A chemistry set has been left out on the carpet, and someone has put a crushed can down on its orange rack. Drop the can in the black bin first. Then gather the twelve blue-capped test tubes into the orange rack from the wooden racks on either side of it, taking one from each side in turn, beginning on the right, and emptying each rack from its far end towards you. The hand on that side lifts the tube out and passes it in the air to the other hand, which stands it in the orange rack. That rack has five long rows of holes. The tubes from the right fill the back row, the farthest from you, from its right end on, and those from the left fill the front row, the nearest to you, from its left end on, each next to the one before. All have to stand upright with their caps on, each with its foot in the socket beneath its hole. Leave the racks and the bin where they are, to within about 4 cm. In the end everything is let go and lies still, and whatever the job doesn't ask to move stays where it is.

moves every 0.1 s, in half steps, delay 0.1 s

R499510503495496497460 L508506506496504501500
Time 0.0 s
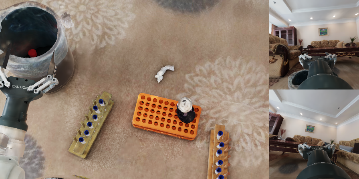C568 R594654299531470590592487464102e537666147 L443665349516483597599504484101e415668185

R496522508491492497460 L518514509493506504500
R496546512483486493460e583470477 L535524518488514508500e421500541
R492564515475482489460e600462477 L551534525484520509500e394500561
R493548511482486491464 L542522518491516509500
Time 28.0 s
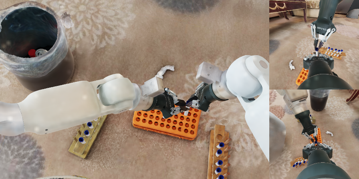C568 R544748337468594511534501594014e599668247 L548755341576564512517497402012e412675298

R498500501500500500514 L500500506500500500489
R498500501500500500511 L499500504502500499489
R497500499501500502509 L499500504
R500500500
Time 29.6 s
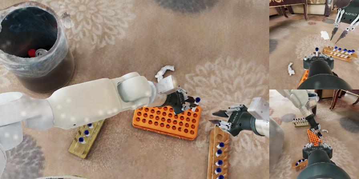C568 R561750327451581532554499584024e606669216 L557768349573567513517500402012e427678301

R531514485506512511500 L508520512501500504490
R534516482503510509500 L511516507
R528514489504510507500 L513510506
R524512490504508505500 L508510504
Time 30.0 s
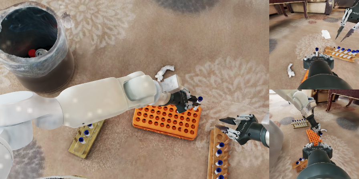C568 R567754323447575540561501579024e606669208 L560772351572568513517501402012e433678302

R517510488501506504500 L505508503
R519506494501506504500 L507506502
R517506494504506505500 L509504501
R518508492504506505500 L507506502
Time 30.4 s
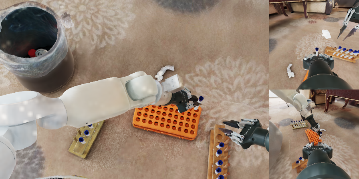C568 R569755322446572543564501577024e606669205 L561773352572568514518501402012e435678302

R516510491 L505506503
R511506496 L504502501
R508502499
R506500500 L503500497
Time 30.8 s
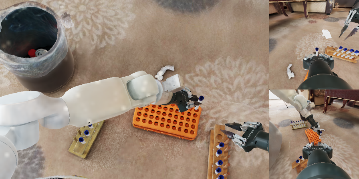C568 R571756320445571545565502576024e605669203 L561774353572568514518501402012e437679302

R506500500 L503500497
R504502501 L503500497
L504498499
hold
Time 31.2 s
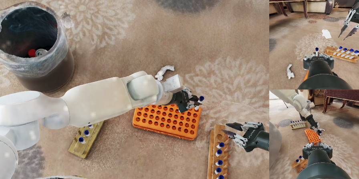C568 R572756320446571545566502576024e606669203 L562774352572568513517501402012e437679302

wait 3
L503500501503500501490
L504502505
L503512501
L499524503
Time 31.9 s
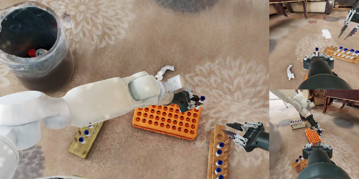C568 R572756320446571545566502575024e606669203 L562774353572568514517502402012e437679302

L494536502
L496538499
L494526500
L492524501
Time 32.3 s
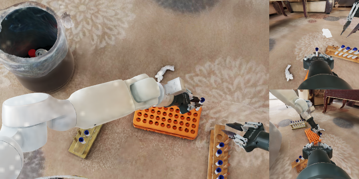C568 R572756320446571545566502575024e606669203 L563779353572568514517502401012e441679301

L496522501
L495524497
L495518497
L496516499
